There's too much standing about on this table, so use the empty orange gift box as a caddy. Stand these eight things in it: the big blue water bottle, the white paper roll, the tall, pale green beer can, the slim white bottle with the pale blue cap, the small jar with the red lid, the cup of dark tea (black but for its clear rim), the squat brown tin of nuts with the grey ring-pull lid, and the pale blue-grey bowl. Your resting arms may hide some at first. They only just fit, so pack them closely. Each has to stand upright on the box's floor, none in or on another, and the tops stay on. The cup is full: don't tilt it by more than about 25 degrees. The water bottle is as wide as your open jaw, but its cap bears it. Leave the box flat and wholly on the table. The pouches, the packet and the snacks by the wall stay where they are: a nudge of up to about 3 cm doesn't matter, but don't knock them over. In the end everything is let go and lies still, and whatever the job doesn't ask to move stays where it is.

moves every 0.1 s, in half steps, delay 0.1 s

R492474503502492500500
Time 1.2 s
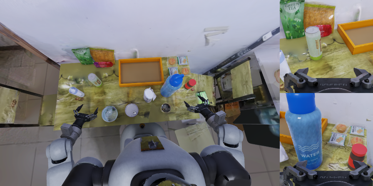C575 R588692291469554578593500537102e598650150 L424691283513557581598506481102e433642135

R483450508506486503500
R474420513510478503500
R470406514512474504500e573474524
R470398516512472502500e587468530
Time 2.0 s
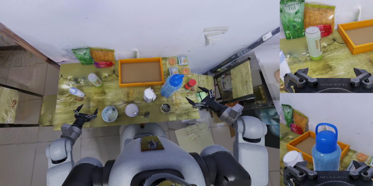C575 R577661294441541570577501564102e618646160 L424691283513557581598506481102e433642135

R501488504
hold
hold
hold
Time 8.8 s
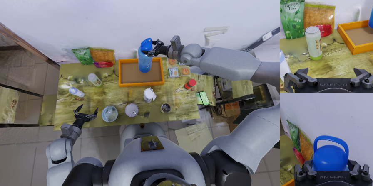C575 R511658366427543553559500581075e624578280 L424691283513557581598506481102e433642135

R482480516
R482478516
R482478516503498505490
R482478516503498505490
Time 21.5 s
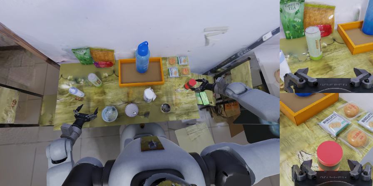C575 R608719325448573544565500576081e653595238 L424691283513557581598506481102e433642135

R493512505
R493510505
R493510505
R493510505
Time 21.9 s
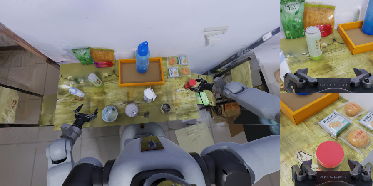C575 R607722326448573544565500576081e652595242 L424691283513557581598506481102e433642135

R495508505
R497504504500500500460
R500500502500500500460
R500498502500500500460
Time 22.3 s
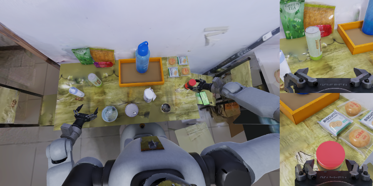C575 R606723326448573544564500576064e651595245 L424691283513557581598506481102e433642135

R500498502500500500475
R500498502500500500475
R500498502502500500475
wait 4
R496490501
R492478503
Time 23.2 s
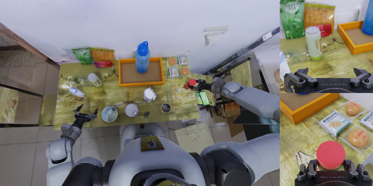C575 R606723326448573544564499576057e651595244 L424691283513557581598506481102e433642135

R475468507
R458464510500502502490
R441466514
R431466519500504502490
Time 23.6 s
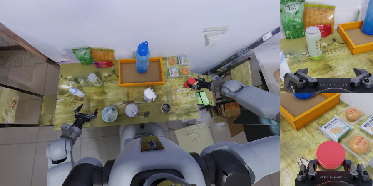C575 R601717328449574545566499576057e652593242 L424691283513557581598506481102e433642135

R427466520
R422468521502502500490
R423474519
R419476517500502502490
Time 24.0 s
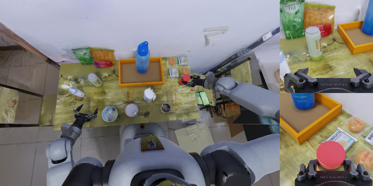C575 R589712332451573547568499573057e650591245 L424691283513557581598506481102e433642135

R421482515
R423484516500502500490
R423486516e482498540
R419486513498502500490
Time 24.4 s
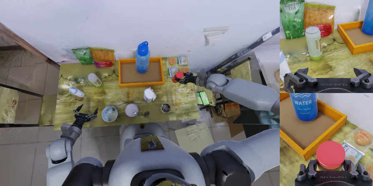C575 R574708336452573549570499571057e647589253 L424691283513557581598506481102e433642135

R421488515
R419488515500502502490
R423492516
R421494515500502500490
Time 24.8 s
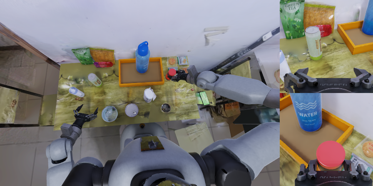C575 R560706340453573550573500569057e642589262 L424691283513557581598506481102e433642135

R421494517
R419496515500502500490
R421500515
R423502516500502500490
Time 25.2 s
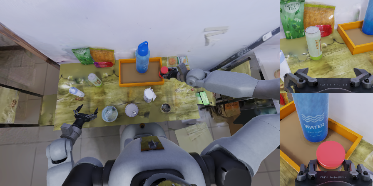C575 R545705344455573551575499567057e634589273 L424691283513557581598506481102e433642135

R427504518
R437504519500502502490e462520539
R447506515e470520530
R468504512
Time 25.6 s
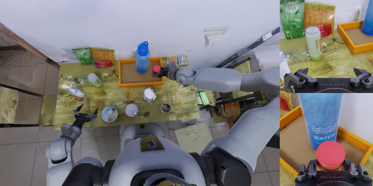C575 R532705347456573552576500565057e626591281 L424691283513557581598506481102e433642135

R473504508
R475504509500502498490
R473504506
R475502505
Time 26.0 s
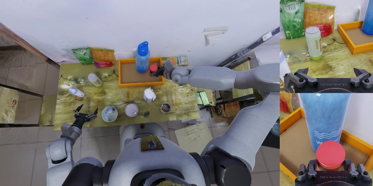C575 R527706349456573552576500565057e622592285 L424691283513557581598506481102e433642135

R485502504
R487502504
R487504504
R485502504
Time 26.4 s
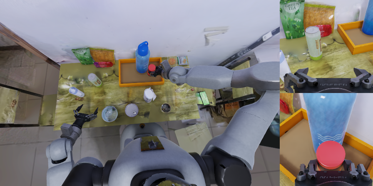C575 R524707350456573552576499565057e620593287 L424691283513557581598506481102e433642135

R485502504500502500490
R487502504
R490500503
R495500503
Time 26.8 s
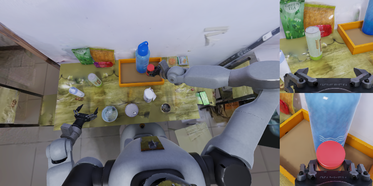C575 R522707350457574552577499564057e618594288 L424691283513557581598506481102e433642135

R496498501
hold
R496500501
R496500501
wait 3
R499508510
R497516520
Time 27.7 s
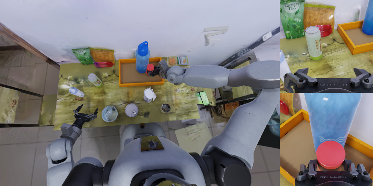C575 R522708351457574552577499564057e618594289 L424691283513557581598506481102e433642135

R500532516
R501542506
R502544498
R503528496
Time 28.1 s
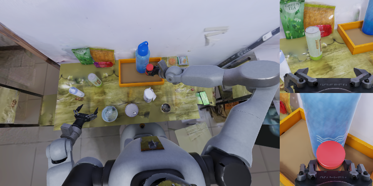C575 R521713353457573553577500564057e615597291 L424691283513557581598506481102e433642135

R502522498500500500504
R502522500e482498510
R503526496e480496511
R504520499
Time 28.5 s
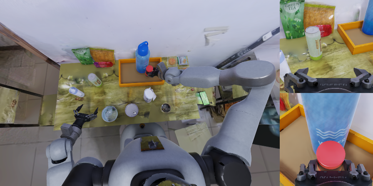C575 R521718353456573553577500564057e613599292 L424691283513557581598506481102e433642135

R504514503
R504516501
R502516498
R502516498e482492510
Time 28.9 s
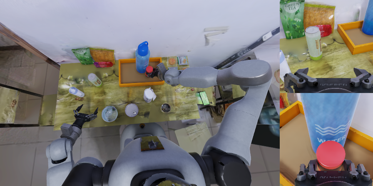C575 R521721353457573553577500564057e611600293 L424691283513557581598506481102e433642135

R502512498e481488509
R504506499
R504500501
R504500501
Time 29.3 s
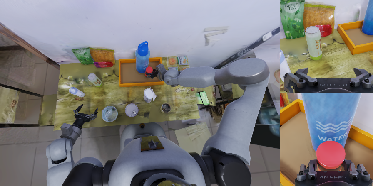C575 R521722353456573553577500564057e609599294 L424691283513557581598506481102e433642135

R504500501
R504500501
hold
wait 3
R500500498500500500514
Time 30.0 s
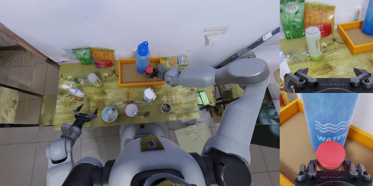C575 R521722353457573553577500564057e609599294 L424691283513557581598506481102e433642135

R502500498500500500514
R507490493500500500511
R510484485
R519470476
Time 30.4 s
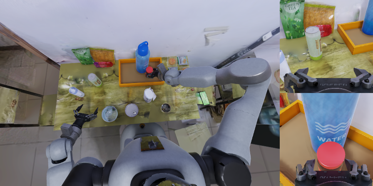C575 R522721353456573553577500564069e610597293 L424691283513557581598506481102e433642135

R527462467e529460478
R536442457e547448464
R542426447
R527452463
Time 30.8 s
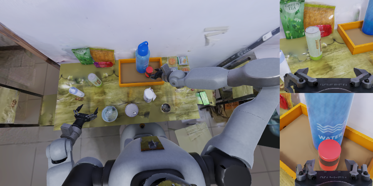C575 R527711346457573553577500564069e616590289 L424691283513557581598506481102e433642135

R508484483
R503504494
R504504499
R504504499
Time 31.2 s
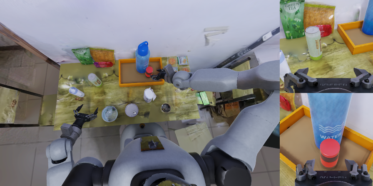C575 R529706343456573553577500564069e621586285 L424691283513557581598506481102e433642135

R504504499
R504504499
R502502498
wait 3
R518500474500492500531
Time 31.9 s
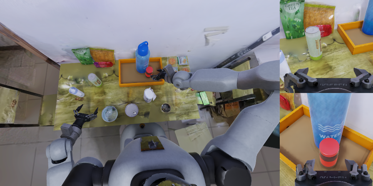C575 R529707343457573553577500564069e621586284 L424691283513557581598506481102e433642135

R535498450498486500531
R530498460498492500523
R522494461498492500507
R526494445498486500500
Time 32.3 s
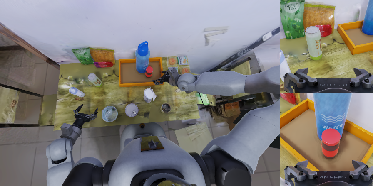C575 R535707336454574549572500569100e627585280 L424691283513557581598506481102e433642135

R535496434498484500500
R522498459500492500500
R518496458498492500500
R522494444500486498500
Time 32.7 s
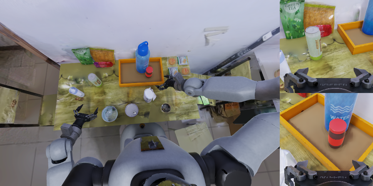C575 R541706326450574544566500575100e633583272 L424691283513557581598506481102e433642135

R530496431498486498500e546502442
R517498454498492500500e532506458
R514494458498492502500
R520494444500486500500
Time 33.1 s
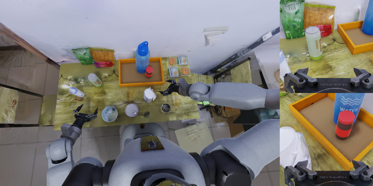C575 R545706315447575540560499580100e639583264 L424691283513557581598506481102e433642135

R526498431498486500500
R514498456498492500500
R516496458498492500500
R520494444500486500500
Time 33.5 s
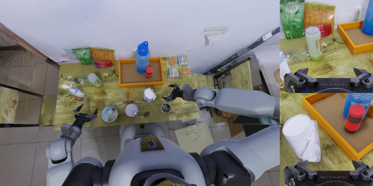C575 R550706304445576534552499585100e645582255 L424691283513557581598506481102e433642135

R526498431498486500500e538516418
R514496458498492500500e526516443
R514494460500492502500
R520494444500486500500
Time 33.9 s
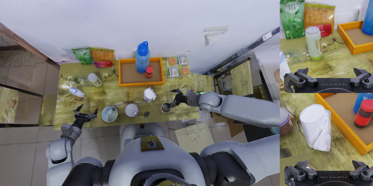C575 R555706294443577529545500589100e650584243 L424691283513557581598506481102e433642135

R523498437498488500500
R513496461500492500500
R513496467500494500500
R515496468500492498500
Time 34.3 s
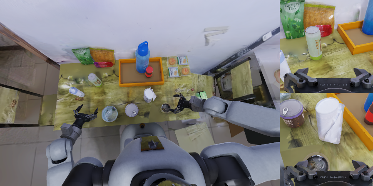C575 R558705284441577524538500592100e652582235 L424691283513557581598506481102e433642135

R515498466500492498500
R512498473500494498500
R509498479500496500500
R506498485500496500500
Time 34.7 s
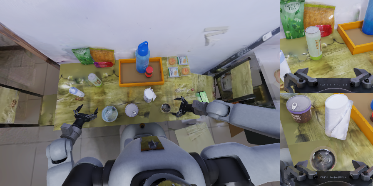C575 R561705278440577522534500594100e650575236 L424691283513557581598506481102e433642135

R508500489
R505498491500496500500
R505498491
R506498489500496498500
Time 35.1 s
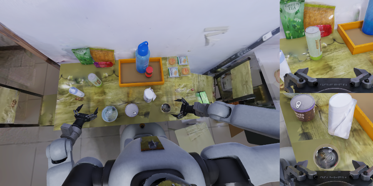C575 R562705275440577520532500595100e649573237 L424691283513557581598506481102e433642135

R505498491
R503496496
hold
hold
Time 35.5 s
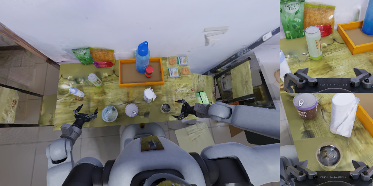C575 R563705273440578519531500595100e648572237 L424691283513557581598506481102e433642135

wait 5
R483524506
R468544510
R473538508
R477530507
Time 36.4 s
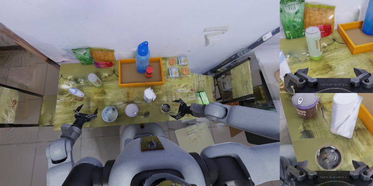C575 R559710274440578519530499595100e651582235 L424691283513557581598506481102e433642135

R481530507
R481528507
R487524506e499526520
R492522503e492502539
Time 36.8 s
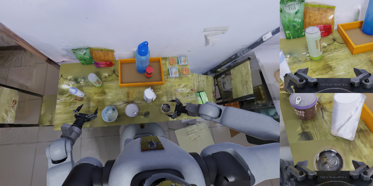C575 R555715276440578520530499595100e654595233 L424691283513557581598506481102e433642135

R494518501
R496516501
R496514501
R495512503
